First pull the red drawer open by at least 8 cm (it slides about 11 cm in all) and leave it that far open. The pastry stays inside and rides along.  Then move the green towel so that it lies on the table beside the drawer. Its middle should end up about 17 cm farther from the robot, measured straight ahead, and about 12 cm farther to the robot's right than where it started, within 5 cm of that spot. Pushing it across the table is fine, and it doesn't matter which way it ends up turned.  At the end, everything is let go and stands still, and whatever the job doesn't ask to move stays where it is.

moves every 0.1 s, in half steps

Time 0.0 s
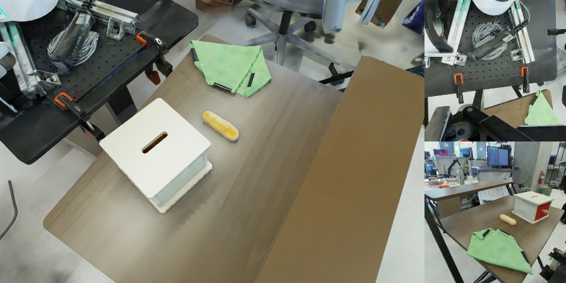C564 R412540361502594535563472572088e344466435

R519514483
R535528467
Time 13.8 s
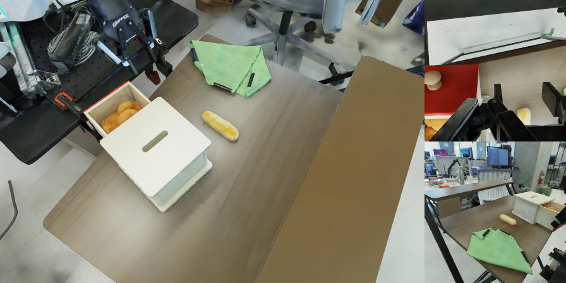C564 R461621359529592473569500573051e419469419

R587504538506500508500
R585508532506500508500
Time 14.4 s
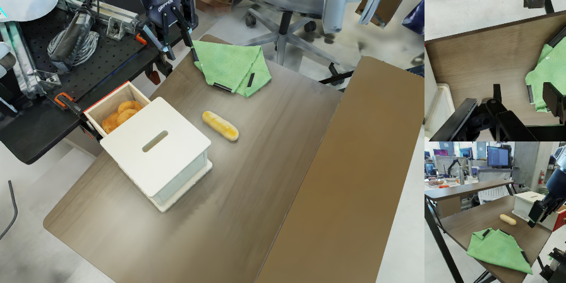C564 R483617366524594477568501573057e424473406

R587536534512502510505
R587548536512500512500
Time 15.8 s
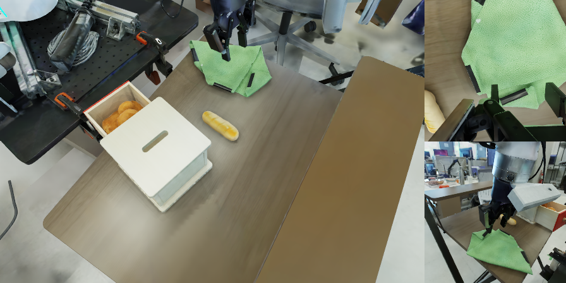C564 R512625372517598486568498573057e441496391

R503546530504494510500
R501548528504496510500
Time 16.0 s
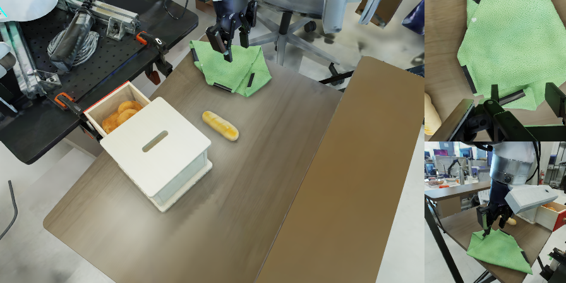C564 R513626372517598487568498573057e443498392

R497542526504496510500
R493538526502496510500
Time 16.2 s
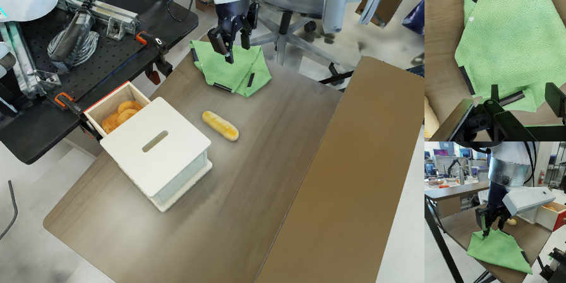C564 R514628372516598487568498573057e444499393

R491532526502496510500
R489530526502496508500
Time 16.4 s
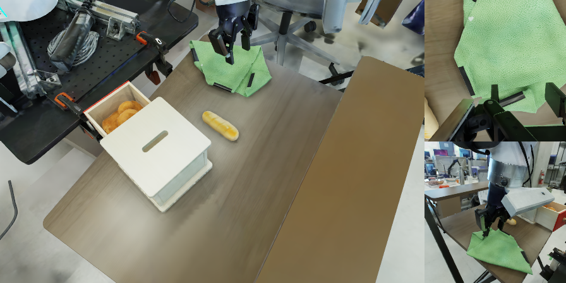C564 R514628372516598487568499573057e444500394

R489528528502494508500e514518512
R487528526502494508500
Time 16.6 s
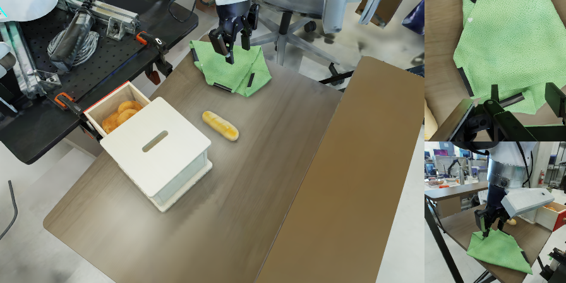C564 R514629374515598488567499574057e445500395

R489526524502496508500
R490518516502498506500
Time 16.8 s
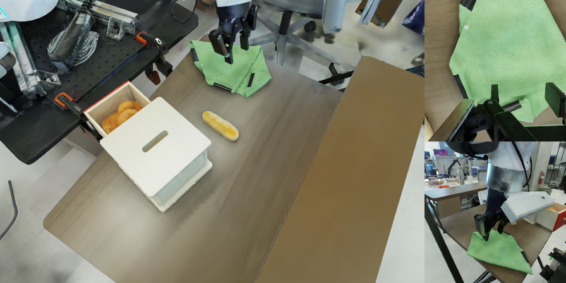C564 R513631375514598488567499575057e446501395

R492508506e502506498
R494500498
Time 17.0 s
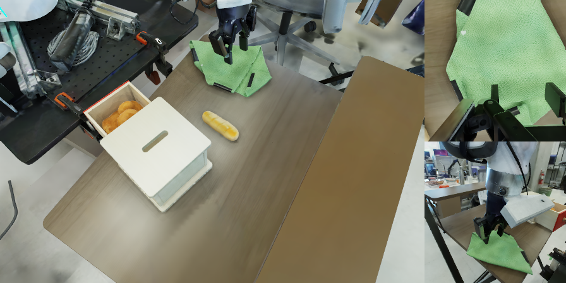C564 R513632376513598489566500575057e447502396

R494494494
R494492494
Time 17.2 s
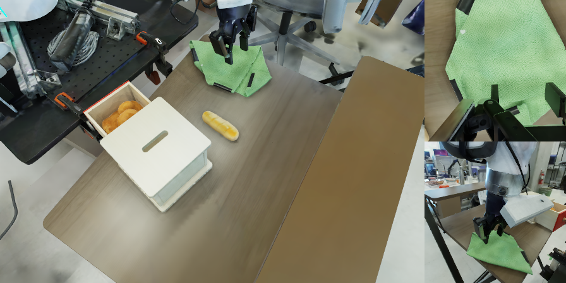C564 R513632376513598488566500575057e447503396

R492494496
R490496498
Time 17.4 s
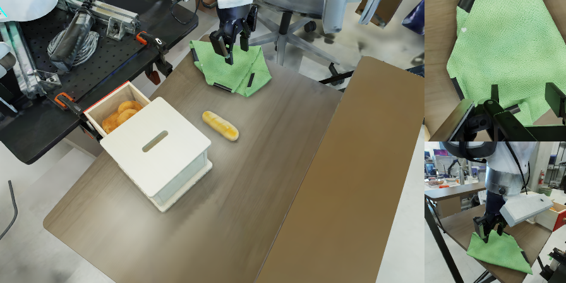C564 R513632376513598488567500575057e447503396

R490496500
R492496500
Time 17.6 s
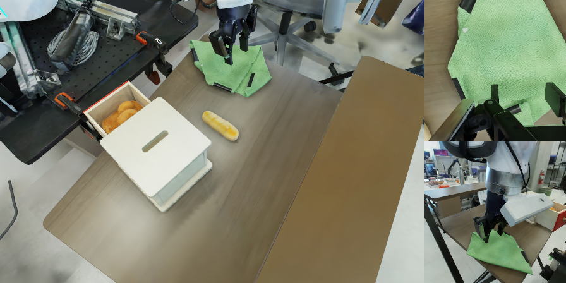C564 R513632375513598488567500575057e447503396

R492496502
R494496502
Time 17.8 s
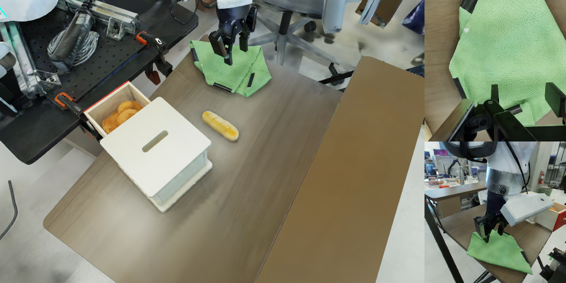C564 R513632375513598488567500575057e447503396

R494496504
R496496504
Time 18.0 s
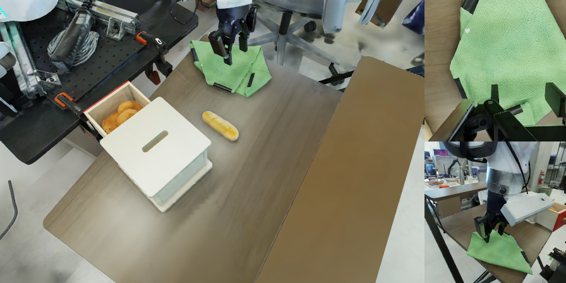C564 R513632375512599488567501575057e447503396

R496498504
R498498504
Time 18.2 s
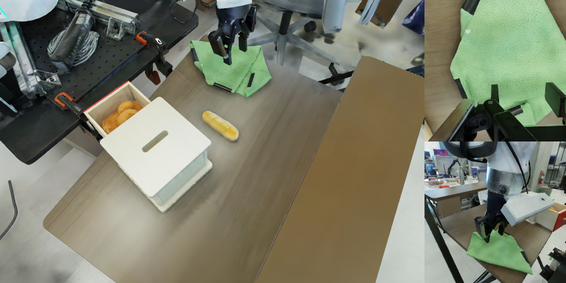C564 R512632375512599488567501574057e447502396

R498498502
hold
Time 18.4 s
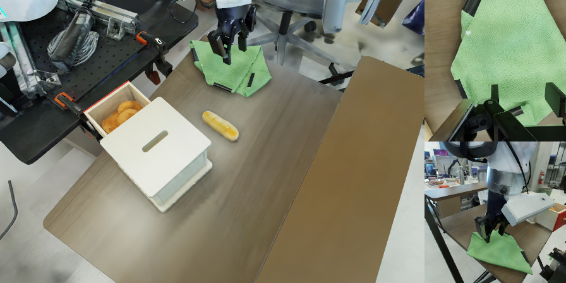C564 R512632376512599488567501574057e447502396

hold
hold
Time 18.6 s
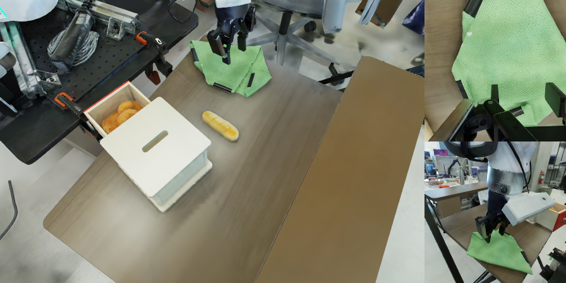C564 R512632376512599488567501574057e446502396

R504500500
R506500500
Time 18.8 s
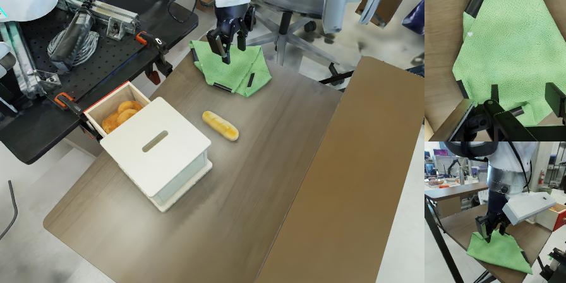C564 R511631376512599488567501574057e446502396

R506502500
R506502500
R506518500496500494500
R506536500492500490500
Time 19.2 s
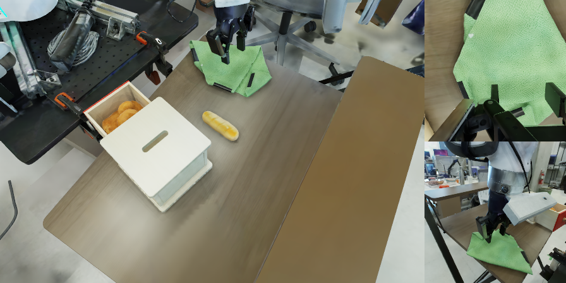C564 R510632376511599488567501575057e446502396

R510548498490500488500
R520554499490500484500
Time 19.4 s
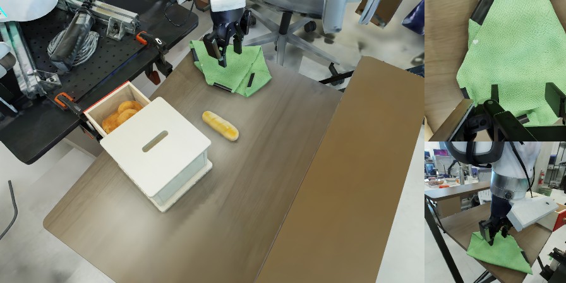C564 R509635376512598487566502575057e447502397

R526554501490500486500e512516516
R528554501492502486500e514524508
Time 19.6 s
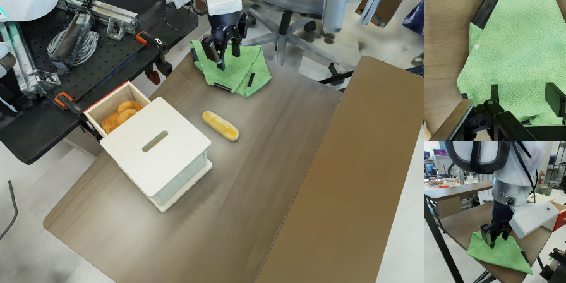C564 R508637375513598485566503575057e447502398

R532554501496502488500
R532554507500502488500
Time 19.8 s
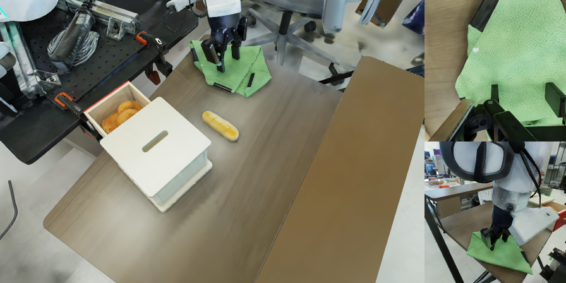C564 R508639376513598483566504575057e448503399

R540544489500502486500
R549536473498502486500
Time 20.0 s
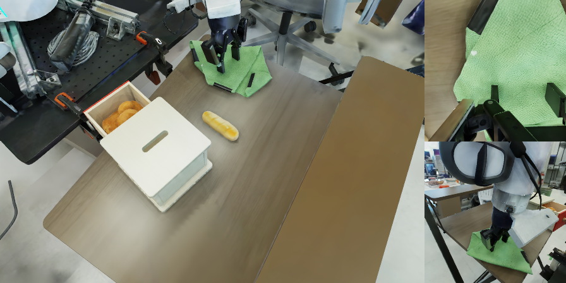C564 R509640375513598483566504575057e448504398

R565534450497502482500
R578536430493504480500
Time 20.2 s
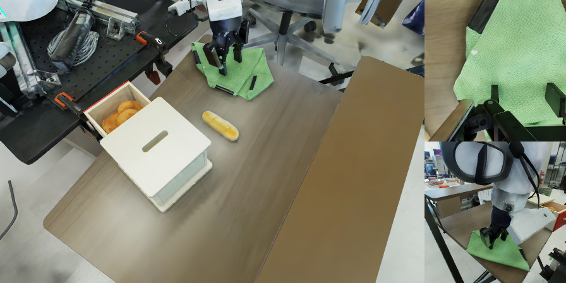C564 R511640372515597482567503575057e448504397

R576536434495504482500
R578536428493504482500
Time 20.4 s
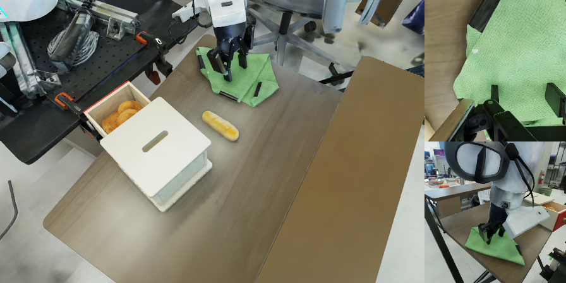C564 R514640367517597481568503574057e448506396

R582536424491504482500
R576536436490502484500
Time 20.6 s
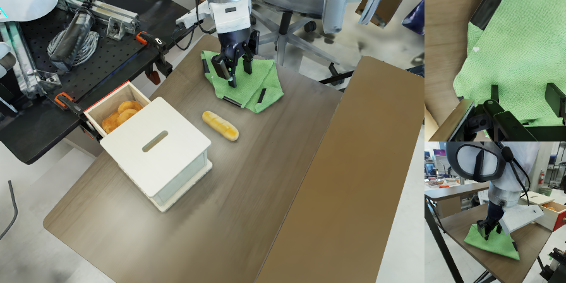C564 R517640362519596479569502573057e449508394

R578536430491502482500
R582534424489502482500
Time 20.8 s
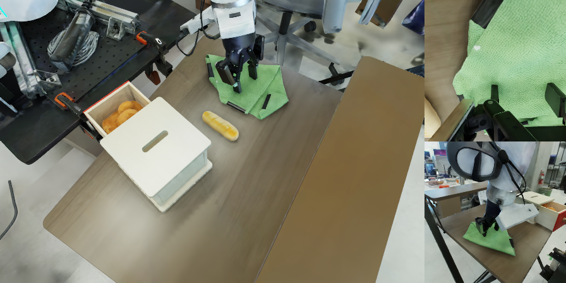C564 R520640358521595477569502572057e449510393

R574534434490502484500
R574534426491504482500
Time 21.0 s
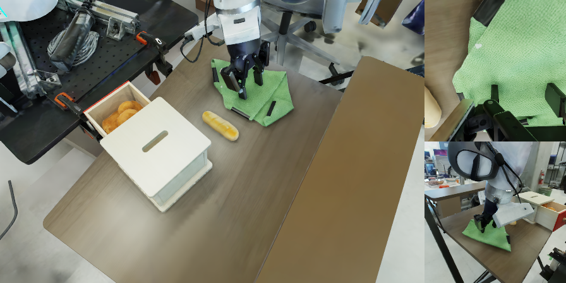C564 R523640353523594474570502571057e450512392

R576534420489504482500
R568534430490502484500
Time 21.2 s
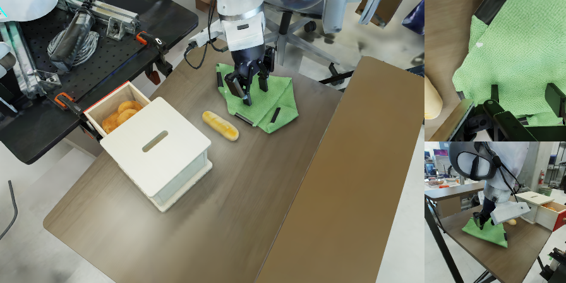C564 R526640348525593472571502570057e450515391

R558534424490504486500
R548534421490506486500
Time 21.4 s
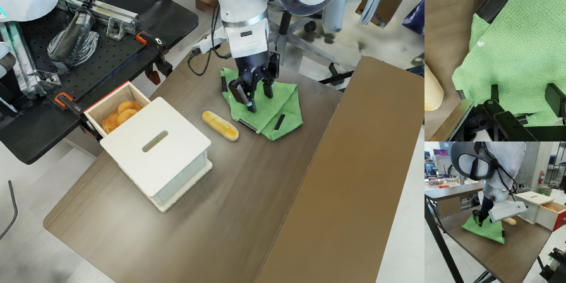C564 R528640343526592471572501569057e450517389

R542534423490508488500
R530534429492508490500
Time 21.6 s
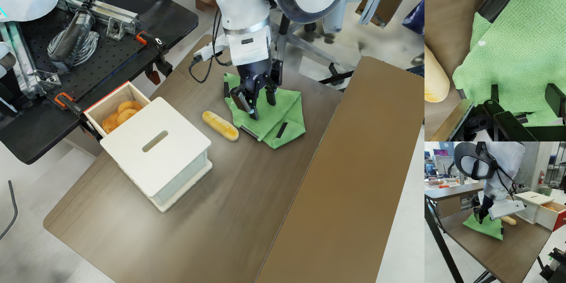C564 R529640338527591469574501567057e450519388

R524534441492508490500
R517534450494508492500
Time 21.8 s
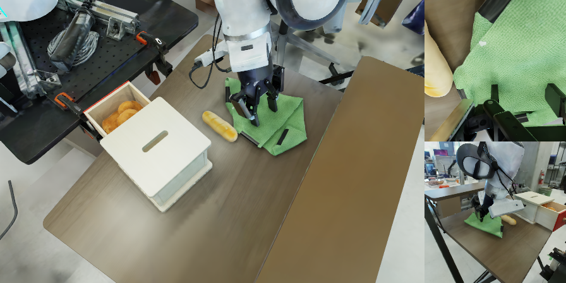C564 R529640334527590467575501566057e450520386

R515534458494508494500
R517534468494506494500
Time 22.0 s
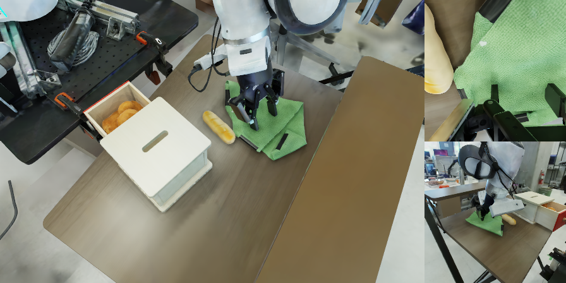C564 R528640332527590466577501564057e450521386

R517534470496506494500
R515534472496506494500
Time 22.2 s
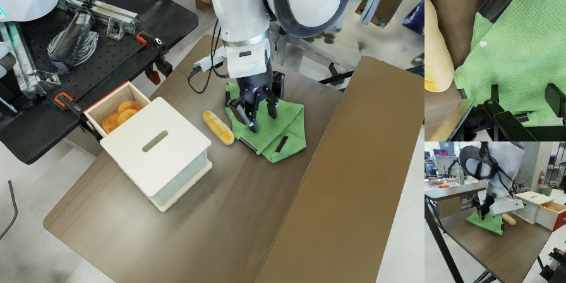C564 R528640330527590465577501563057e450522385

R515532472496506494500
R513534472496506494500
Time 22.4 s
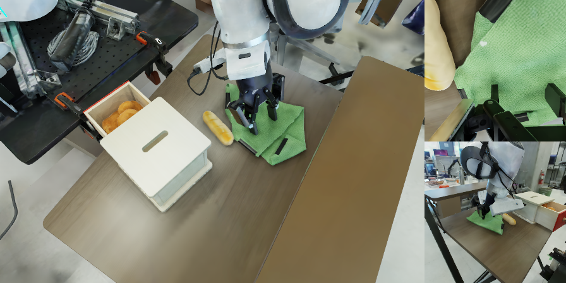C564 R528640329527590465578501563057e450522385

R513534474496506494500
R515534480496504496500
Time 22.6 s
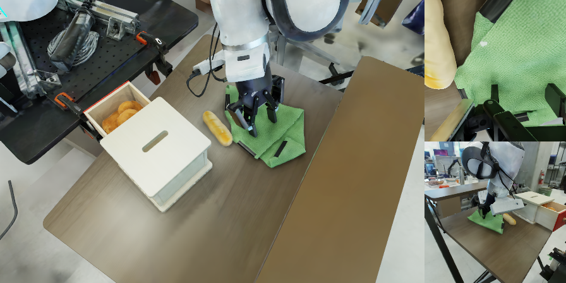C564 R527640327527590464579501562057e450522384

R516534486496502496500
R518534491496502496500
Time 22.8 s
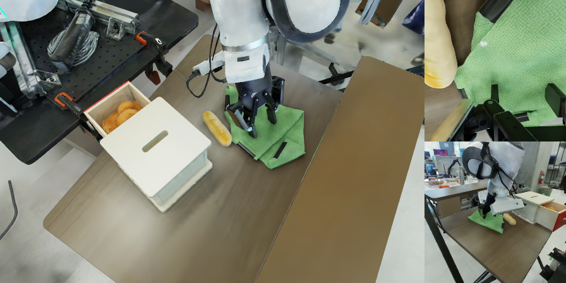C564 R527640327526590464579501561057e450523384

R518532493496500494500
R518532493496500494500
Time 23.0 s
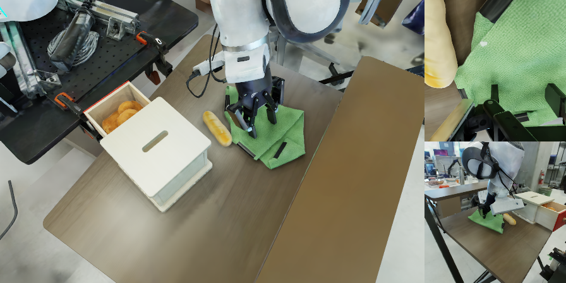C564 R527640327526590464579501561057e450523384

R518532493496500494500
R518532495496500496500
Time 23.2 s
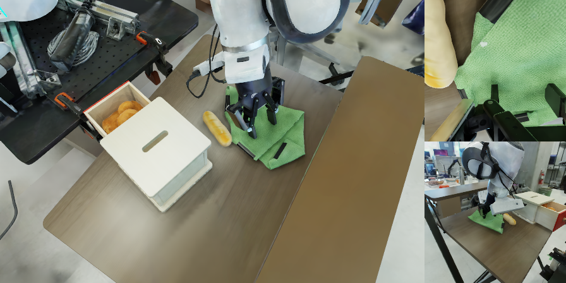C564 R527640327526589464579501561057e450523384

R518532495
R518532497
